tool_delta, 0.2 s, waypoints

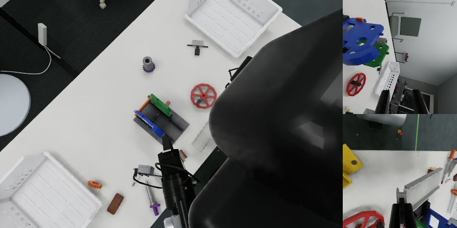R 203 824 149, -33 83 -46, -49 -56 -66, 8. L -11 643 35, -22 28 93, -19 -95 24, 33. Camera 932, 0 98 19, 100 0 0

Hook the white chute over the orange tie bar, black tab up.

R502499500501500501492 L500500500
